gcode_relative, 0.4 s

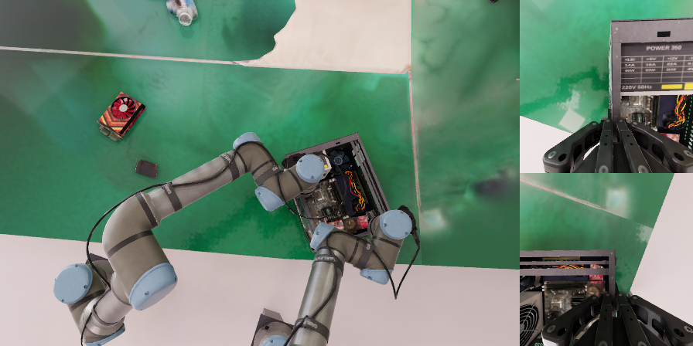R 458 -520 146, 8 -10 -99, -80 -59 0, 6. L 501 -245 145, 0 0 -100, 59 -81 0, 6. Camera 208 -202 1396, 25 8 -96, 32 -95 0

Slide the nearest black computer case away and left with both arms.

T1 G91 G1 X4.6 Y-2.1 Z8.7 A0.1 B1.0 C0.1 S0.4
T2 G91 G1 X4.9 Y-1.3 Z10.4 A0.4 B1.1 C0.0 S0.4
